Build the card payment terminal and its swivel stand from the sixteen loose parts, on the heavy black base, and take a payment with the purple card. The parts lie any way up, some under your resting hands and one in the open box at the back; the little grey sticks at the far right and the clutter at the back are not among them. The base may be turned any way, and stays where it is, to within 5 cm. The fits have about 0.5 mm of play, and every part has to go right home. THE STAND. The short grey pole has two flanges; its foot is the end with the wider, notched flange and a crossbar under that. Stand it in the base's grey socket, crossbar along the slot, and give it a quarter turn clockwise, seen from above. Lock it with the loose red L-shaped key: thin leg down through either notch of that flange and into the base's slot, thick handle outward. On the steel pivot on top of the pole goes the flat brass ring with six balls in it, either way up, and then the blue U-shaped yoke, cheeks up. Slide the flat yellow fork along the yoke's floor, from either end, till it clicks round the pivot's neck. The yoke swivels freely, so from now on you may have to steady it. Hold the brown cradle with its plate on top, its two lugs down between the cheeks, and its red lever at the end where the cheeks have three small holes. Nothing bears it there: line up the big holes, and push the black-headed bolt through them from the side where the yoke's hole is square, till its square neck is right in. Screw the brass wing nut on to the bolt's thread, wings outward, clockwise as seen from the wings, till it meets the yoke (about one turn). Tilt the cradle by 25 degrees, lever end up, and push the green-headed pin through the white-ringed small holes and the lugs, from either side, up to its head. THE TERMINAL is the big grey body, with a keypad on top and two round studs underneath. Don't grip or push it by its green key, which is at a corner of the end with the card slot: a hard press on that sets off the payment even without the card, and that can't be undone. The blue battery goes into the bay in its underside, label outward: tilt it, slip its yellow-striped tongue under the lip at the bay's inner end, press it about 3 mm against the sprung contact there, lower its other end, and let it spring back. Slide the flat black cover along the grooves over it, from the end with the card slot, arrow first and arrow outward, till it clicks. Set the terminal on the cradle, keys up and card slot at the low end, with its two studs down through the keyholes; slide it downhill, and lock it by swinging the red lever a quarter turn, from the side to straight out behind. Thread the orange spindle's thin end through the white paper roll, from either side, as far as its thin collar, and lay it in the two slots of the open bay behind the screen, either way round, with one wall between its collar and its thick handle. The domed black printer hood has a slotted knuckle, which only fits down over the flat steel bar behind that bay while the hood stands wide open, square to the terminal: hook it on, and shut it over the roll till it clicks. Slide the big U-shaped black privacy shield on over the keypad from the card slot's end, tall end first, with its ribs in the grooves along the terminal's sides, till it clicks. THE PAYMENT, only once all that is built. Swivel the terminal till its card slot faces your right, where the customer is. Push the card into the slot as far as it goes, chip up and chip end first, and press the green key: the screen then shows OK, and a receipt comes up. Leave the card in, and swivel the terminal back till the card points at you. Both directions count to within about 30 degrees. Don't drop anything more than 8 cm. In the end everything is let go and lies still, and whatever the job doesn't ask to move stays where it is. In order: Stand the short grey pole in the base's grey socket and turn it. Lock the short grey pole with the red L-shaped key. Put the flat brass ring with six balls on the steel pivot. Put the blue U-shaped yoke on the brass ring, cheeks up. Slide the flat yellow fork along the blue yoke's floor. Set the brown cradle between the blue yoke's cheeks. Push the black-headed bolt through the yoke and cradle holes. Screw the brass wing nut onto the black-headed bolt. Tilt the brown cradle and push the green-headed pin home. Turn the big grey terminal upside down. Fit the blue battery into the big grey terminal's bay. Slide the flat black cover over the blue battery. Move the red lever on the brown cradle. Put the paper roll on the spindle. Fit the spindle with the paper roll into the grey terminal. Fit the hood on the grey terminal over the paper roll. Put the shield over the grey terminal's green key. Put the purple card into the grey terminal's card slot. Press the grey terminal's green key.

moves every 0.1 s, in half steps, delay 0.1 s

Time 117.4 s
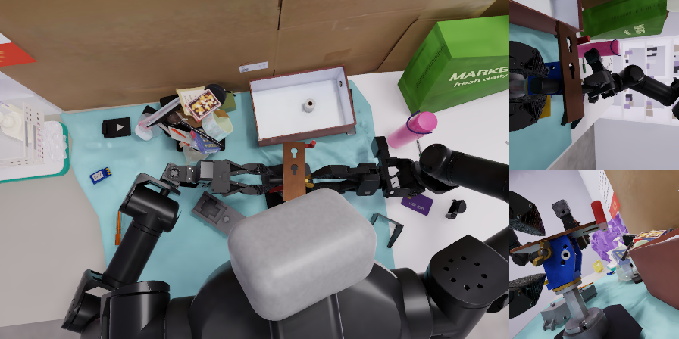C581 R534738282400502497503594467051e633668260 L513737282596526499498501400022e419707203

R498492496592500505500e524496452
R499494492592500505500e519504456
R501496494592500505500
R501498492592498505500
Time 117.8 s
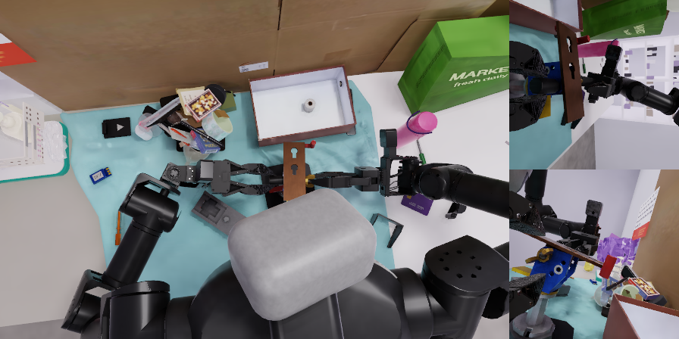C581 R534737282400501498500593536051e637667252 L513737282596526499498501400022e419707203

R501500492592498503500
R501506494592500503500
R502506496590500502500
R503510494591500500500e482548484
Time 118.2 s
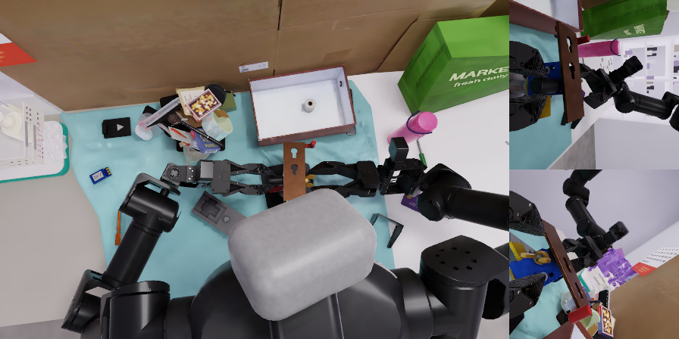C581 R533736282400500497497548587051e636671250 L513737282596526499498501400022e419707203

R504508498593500501500e478552483
R506508503592502503500
R506508505594502503500
R506510505594500503500
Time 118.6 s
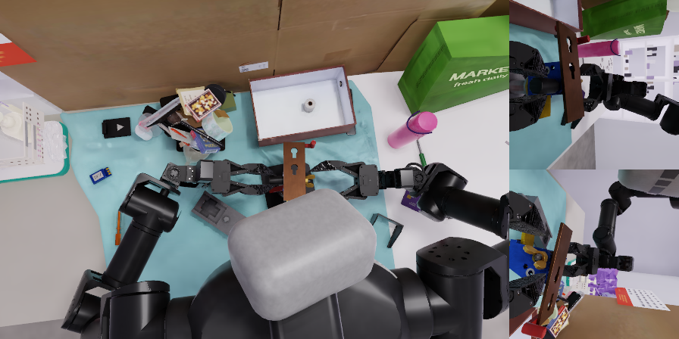C581 R533736281400500497497482598051e632681248 L513737282596526499498501400022e419707203

R505506509598500503500
R507504513564502501500e487530472
R509502513534504500500e495518475
R507502513508504499460
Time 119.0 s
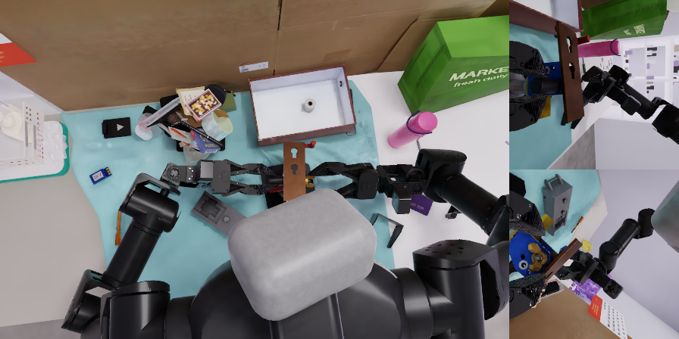C581 R533737281400500495497439579051e628687246 L513737282596526499498501400022e419707203

R502502502500502500460
R502502500500500500460
R502502500500500500463
R502502500500500498463
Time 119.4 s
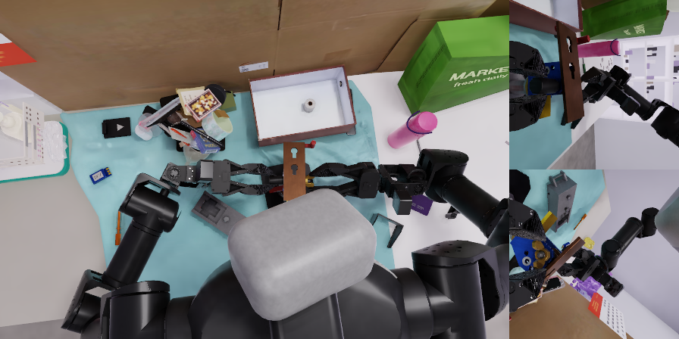C581 R534737281400500497498437578037e628688244 L513737282596526499498501400022e419707203

R500502500500500500463
hold
hold
hold
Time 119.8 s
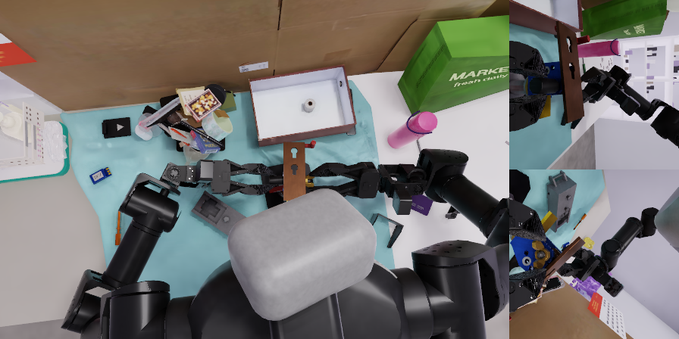C581 R534737281400499497498437578037e628687245 L513737282596526499498501400022e419707203

hold
R500500502462500498490
R498500502424500495490
R498502498404500497490
R499502494394500496490
